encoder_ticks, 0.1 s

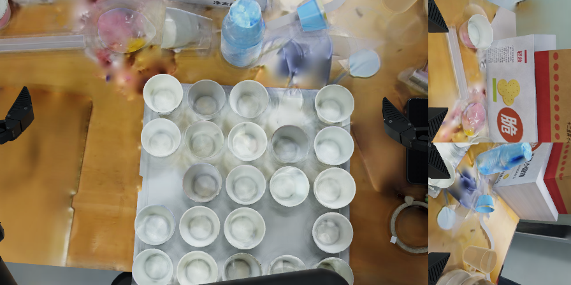R joints 30 -13 -33 -157 -5 66 44, 369 -324 159, 77 25 -59, 34 -94 3, 102. L joints 2 10 23 -133 -25 64 -64, 473 324 140, 77 -28 -58, -33 -94 2, 102. Camera 155 19 1060, 18 -3 -98, -15 -99 0
2388,1902,1673,264,1993,2804,2546,102,2072,2159,2306,535,1760,2779,1317,102

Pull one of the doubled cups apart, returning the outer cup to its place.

2414,1849,1693,260,1958,2782,2538,89,2105,2187,2324,538,1846,2751,1338,89
